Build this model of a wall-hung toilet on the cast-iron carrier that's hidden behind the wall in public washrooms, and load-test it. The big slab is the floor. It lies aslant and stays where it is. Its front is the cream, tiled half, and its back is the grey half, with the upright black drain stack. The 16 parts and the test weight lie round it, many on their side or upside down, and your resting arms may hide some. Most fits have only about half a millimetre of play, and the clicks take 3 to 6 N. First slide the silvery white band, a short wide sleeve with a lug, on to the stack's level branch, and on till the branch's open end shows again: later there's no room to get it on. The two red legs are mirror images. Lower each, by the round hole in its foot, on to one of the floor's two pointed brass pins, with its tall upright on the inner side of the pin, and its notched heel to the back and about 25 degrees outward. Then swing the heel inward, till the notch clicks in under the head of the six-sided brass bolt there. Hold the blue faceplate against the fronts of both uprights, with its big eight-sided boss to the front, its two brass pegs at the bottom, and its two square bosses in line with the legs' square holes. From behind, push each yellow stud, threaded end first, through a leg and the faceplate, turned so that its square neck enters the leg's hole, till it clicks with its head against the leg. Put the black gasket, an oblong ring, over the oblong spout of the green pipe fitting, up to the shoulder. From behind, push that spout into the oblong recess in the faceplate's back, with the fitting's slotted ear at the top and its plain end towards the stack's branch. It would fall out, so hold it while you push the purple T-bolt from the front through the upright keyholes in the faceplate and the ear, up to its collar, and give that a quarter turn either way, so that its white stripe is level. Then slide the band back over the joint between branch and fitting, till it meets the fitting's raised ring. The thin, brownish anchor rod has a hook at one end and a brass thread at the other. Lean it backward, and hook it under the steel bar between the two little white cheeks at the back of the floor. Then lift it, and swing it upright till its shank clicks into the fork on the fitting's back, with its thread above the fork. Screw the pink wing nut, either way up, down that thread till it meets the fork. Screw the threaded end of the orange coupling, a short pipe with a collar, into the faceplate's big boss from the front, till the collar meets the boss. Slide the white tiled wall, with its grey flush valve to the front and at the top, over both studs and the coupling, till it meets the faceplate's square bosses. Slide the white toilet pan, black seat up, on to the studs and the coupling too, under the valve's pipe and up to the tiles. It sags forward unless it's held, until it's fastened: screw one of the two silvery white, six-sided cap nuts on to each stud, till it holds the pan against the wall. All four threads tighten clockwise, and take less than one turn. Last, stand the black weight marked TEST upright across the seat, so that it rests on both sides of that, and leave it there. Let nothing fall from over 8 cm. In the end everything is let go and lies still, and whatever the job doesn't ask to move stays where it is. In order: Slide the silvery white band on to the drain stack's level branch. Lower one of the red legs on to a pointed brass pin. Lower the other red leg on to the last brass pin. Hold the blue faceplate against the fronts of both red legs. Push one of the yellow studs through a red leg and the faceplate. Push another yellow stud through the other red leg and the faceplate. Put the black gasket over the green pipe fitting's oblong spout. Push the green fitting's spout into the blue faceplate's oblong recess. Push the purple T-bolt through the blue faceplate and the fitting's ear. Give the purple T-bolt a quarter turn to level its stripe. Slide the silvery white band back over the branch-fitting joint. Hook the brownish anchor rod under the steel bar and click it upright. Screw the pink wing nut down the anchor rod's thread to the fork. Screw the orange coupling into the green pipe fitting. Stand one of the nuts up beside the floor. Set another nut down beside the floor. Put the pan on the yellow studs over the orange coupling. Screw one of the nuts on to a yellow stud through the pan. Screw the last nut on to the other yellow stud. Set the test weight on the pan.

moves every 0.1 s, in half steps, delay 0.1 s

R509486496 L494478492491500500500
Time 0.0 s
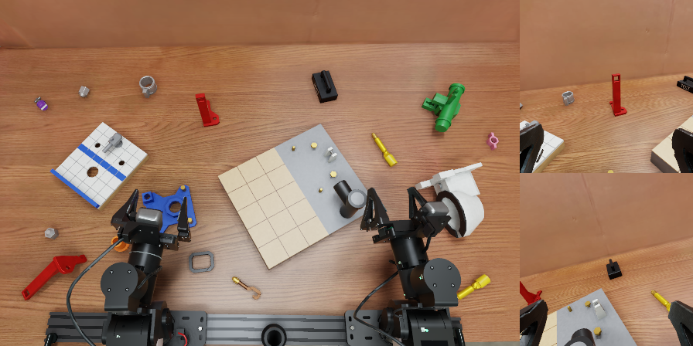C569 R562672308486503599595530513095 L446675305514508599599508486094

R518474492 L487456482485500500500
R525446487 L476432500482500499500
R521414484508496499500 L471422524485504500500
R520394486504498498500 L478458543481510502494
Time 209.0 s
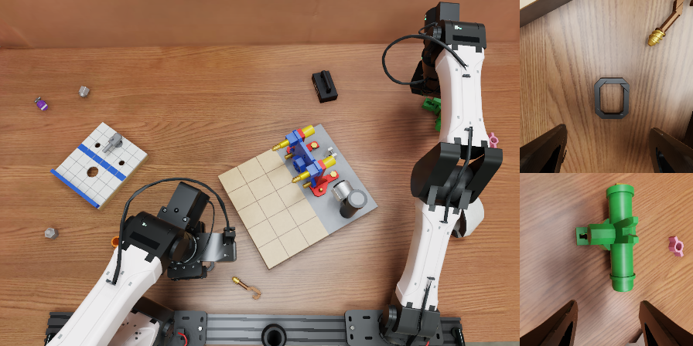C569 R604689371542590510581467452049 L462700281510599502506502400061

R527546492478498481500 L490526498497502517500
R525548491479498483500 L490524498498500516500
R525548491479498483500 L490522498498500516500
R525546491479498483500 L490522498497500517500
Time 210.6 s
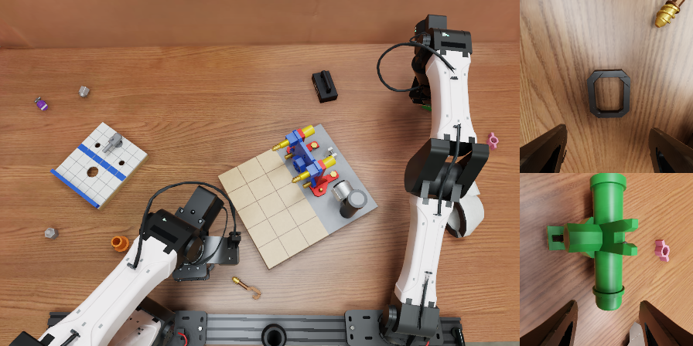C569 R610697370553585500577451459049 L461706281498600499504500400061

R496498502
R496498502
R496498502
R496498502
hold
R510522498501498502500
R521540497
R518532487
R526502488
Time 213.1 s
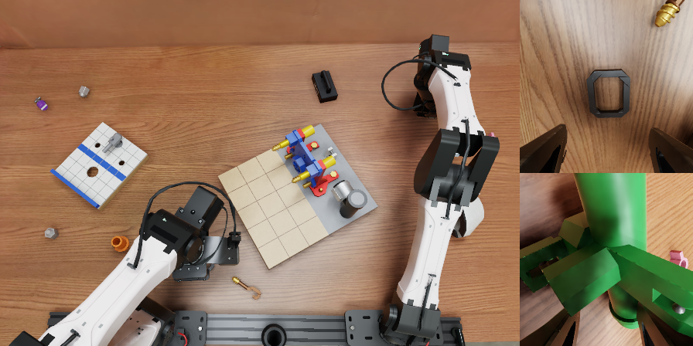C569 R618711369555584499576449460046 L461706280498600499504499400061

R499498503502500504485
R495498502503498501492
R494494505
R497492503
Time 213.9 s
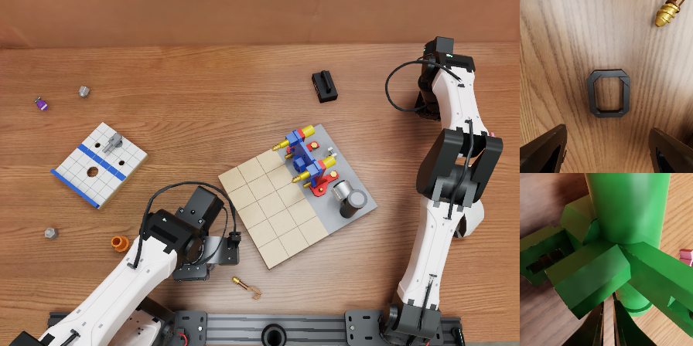C569 R618713369551586499579453459005 L461706280498600499504499400061

R501486502
R503486501
R503488501
R501492502
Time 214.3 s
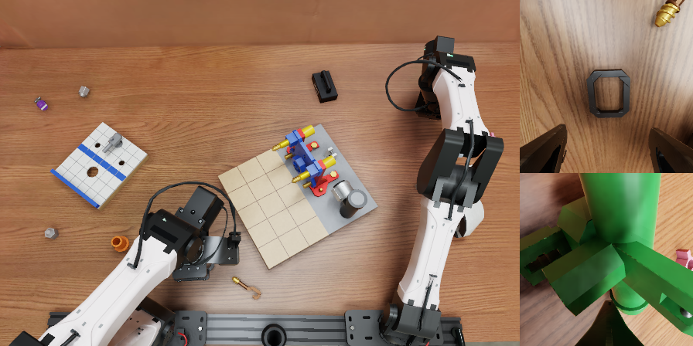C569 R618712369552586499578453459000 L461706280498600499504499400061

hold
hold
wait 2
R500502500500500500540
R500502500500500500540
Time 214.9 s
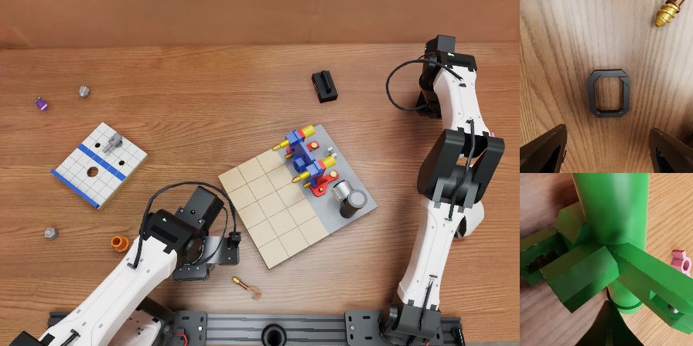C569 R618711369552585500578452459008 L461706280498600499504499400061

R500502500498500501539
R500502500498500501517
R500500500500500500508
hold
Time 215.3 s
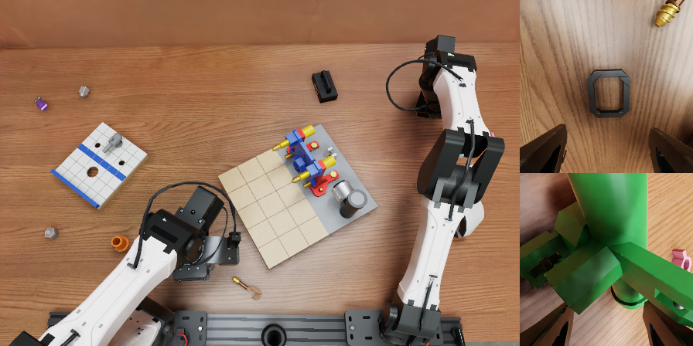C569 R618712369552585500578452459055 L461706280498600499504499400061

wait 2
R481476502
R462450504
R447422509
R442406517510500498500
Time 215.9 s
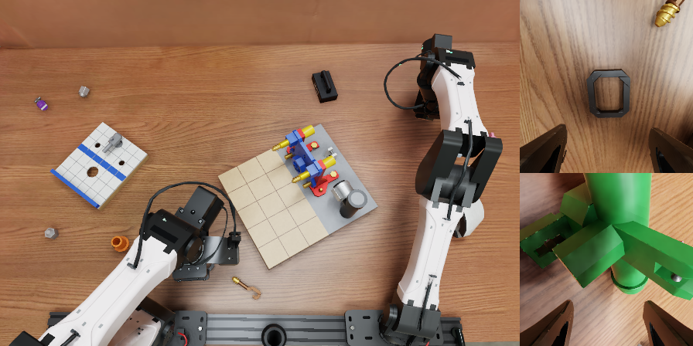C569 R615708367551586496579451462055 L461706280498600499504499400061

R465434514510502498500
R488466512510506498500
R502494504505506498500
R505502502504506498500
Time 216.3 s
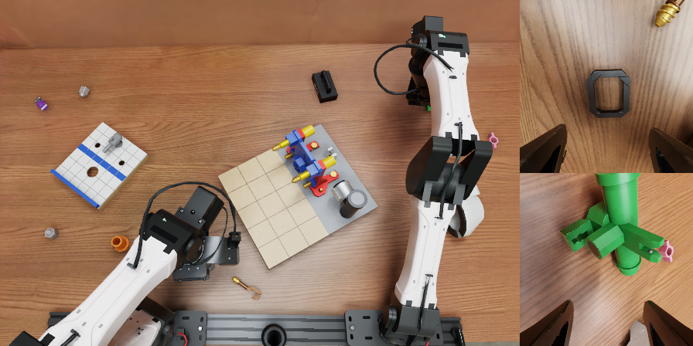C569 R607697370552585501579452462055 L461706280498600499504499400061

R504506498
R504506498
R504506498
R504506498
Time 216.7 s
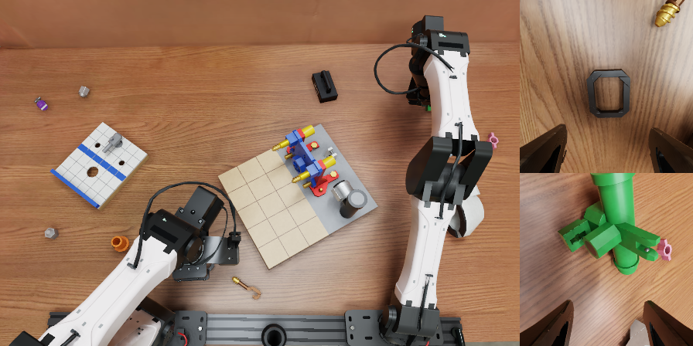C569 R608697369553585501578452461055 L461706280498600499504499400061

R502506499
R504508498
R504506498
R501508497
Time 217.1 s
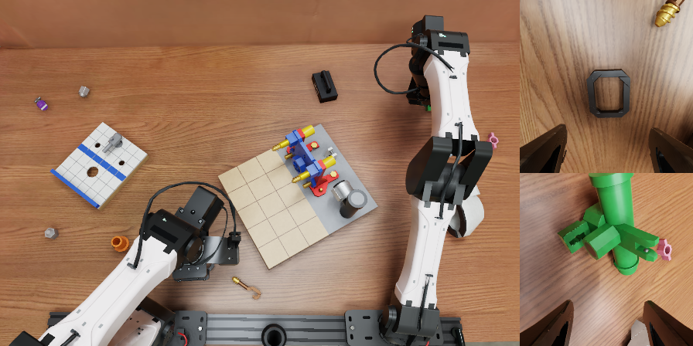C569 R608697370553585501578452460055 L461706280498600499504499400061

R502506499
R499500498510508498500
R497492499524516494500
R491482495533522490500
R486458498541524488500
R483450501546526486500
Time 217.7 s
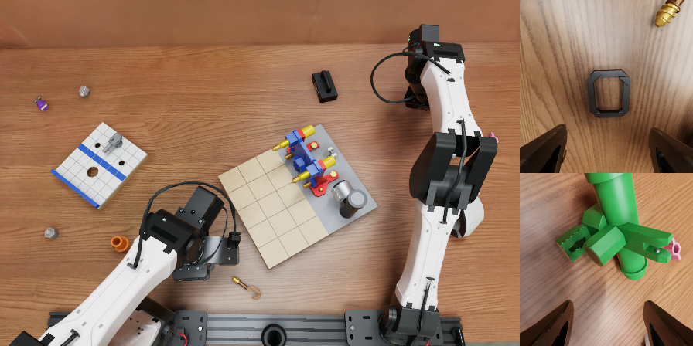C569 R609701370556583505573454449055 L461706280498600499504499400061

R477460502544524487500
R474474501542526486500
R476482500542526486500
R477486502544528485495
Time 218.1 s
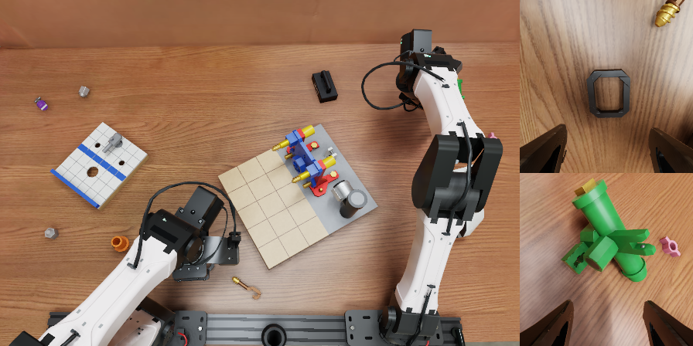C569 R606698371563576517562464431055 L461706280498600499504499400061

R476484500544528487495
R478482501546528486500
R479482503546528486500
R481484502546528486500
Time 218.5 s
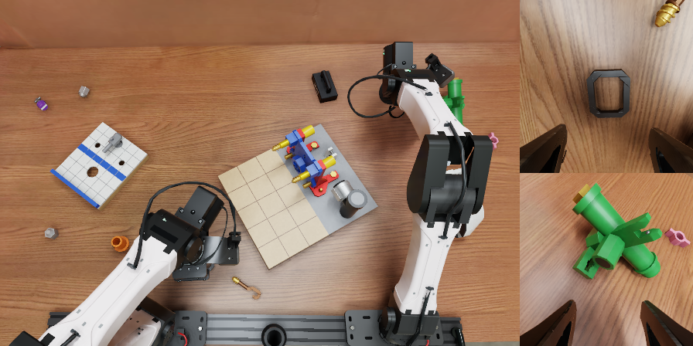C569 R603701371571567523550476417051 L461706280498600499504499400061

R481486502546528486500
R483490501545528484495
R483496501545528484495
R485504500544528485500
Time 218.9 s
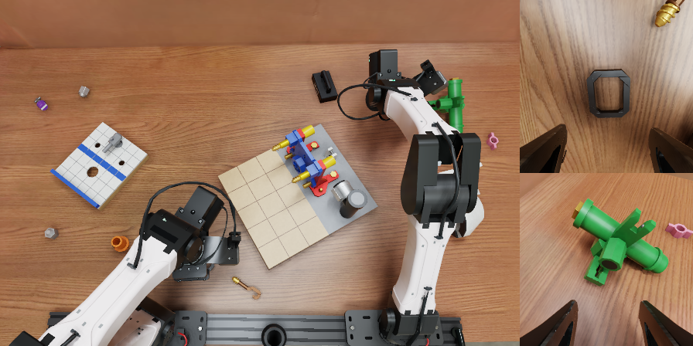C569 R600700372578555528537495407048 L461706280498600499504499400061

R488518497541528484500
R494530496538528483500
R495538494536528484500
R499534494536526484500
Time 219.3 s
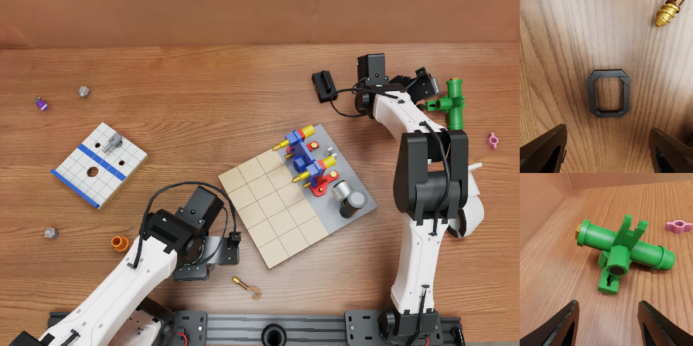C569 R599701373586542529524517404047 L461706280498600499504499400061

R501524497539526485500
R506514499535524486500
R508508503532520488500
R508500507532518488500
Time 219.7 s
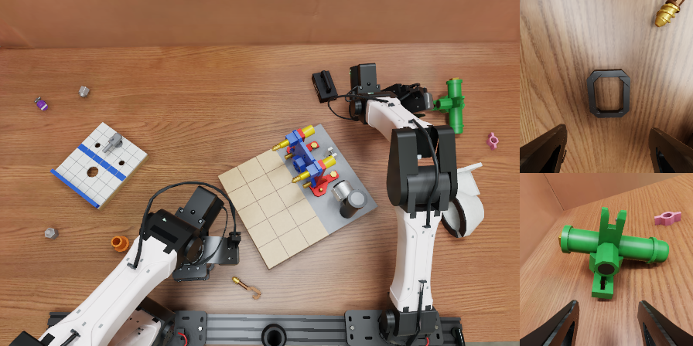C569 R601706372592532523513532406047 L461706280498600499504499400061

R509496509526514490500
R504496509518510492500
R498498510511504495500
R497500508505502496500
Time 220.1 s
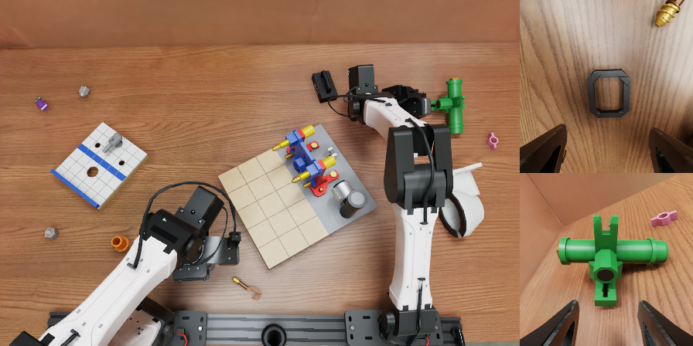C569 R601705372594526521508542410047 L461706280498600499504499400061

R497502508
R497502508
R495504509
R496504506
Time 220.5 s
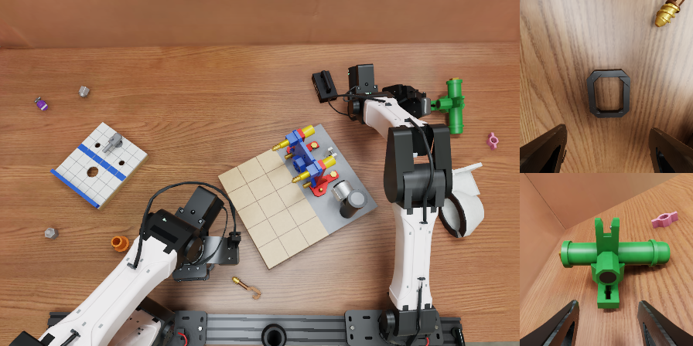C569 R602705373595525521508544411047 L461706280498600499504499400061

R497502503
hold
hold
hold
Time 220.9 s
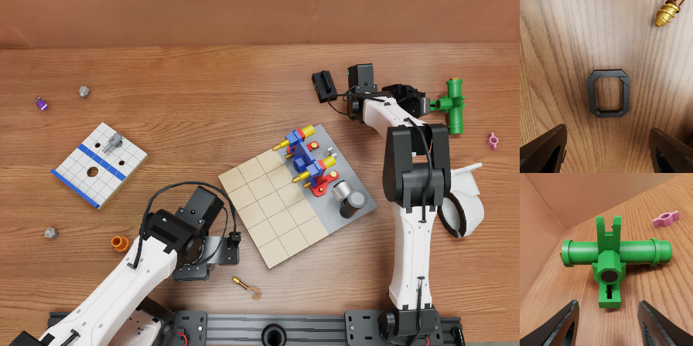C569 R602705373595524520508544411047 L461706280498600499504499400061

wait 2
R520508504
R541512508
R553518507494498501500
R564530495482498499500
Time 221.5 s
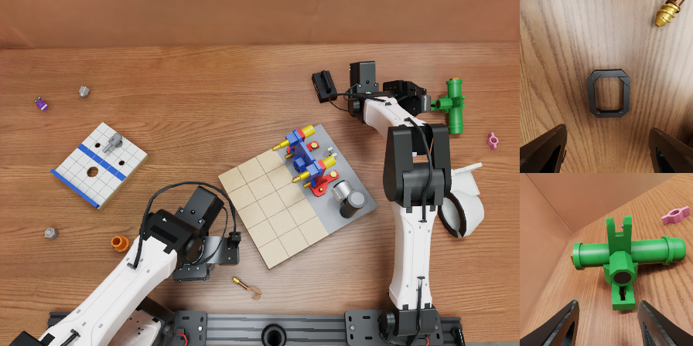C569 R603704376595522522508551415047 L461706280498600499504499400061

R557540490476496500500
R542540490475494503500
R531538490477494502500
R525534493482494504500
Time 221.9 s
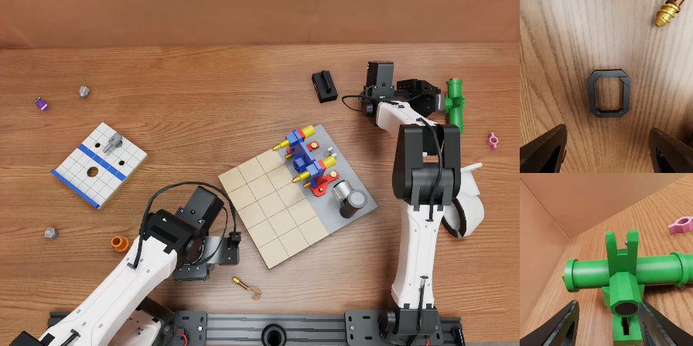C569 R612705377595521521508550414047 L461706280498600499504499400061

R525534493484494503500
R520532491486496504500
R524534489485496505500
R526534488486496504500
